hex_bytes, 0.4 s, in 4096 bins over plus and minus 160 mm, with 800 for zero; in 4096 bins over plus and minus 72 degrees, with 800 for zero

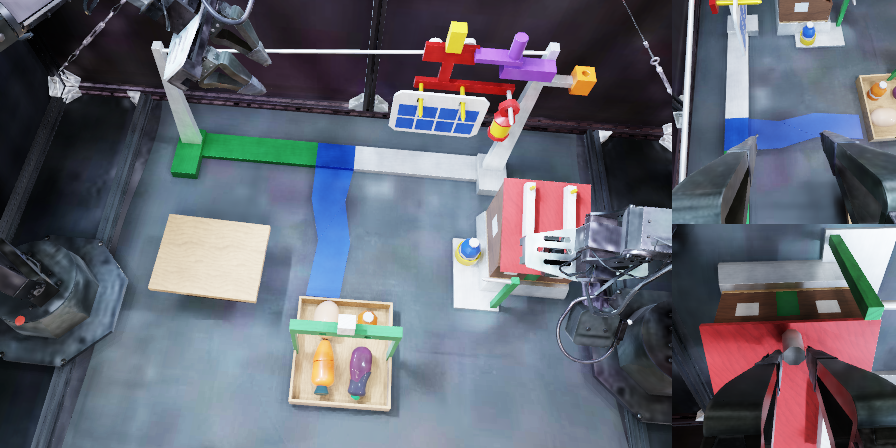R 324 702 288, 0 97 24, -100 -2 8, 14. L -84 520 468, 76 65 -7, -8 -1 -100, 41. Camera 838, 2 90 44, 100 -2 0

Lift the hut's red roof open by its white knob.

6948045177FC87A7FFE13800800800800800800592
